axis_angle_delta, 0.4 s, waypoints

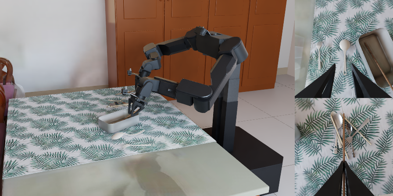R 404 -234 102, 41 -6 -91, -15 -99 0, 4. L 573 183 127, 50 5 -87, 3 -100 -4, 40. Camera 1042 1681 782, -33 -88 -34, -94 35 0

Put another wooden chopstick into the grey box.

right position: 7.6 13.7 1.3; rotation: -0.07 0.28 0.96 18.5; gripper: 0.0
left position: 0.0 0.0 0.0; gripper: 4.1
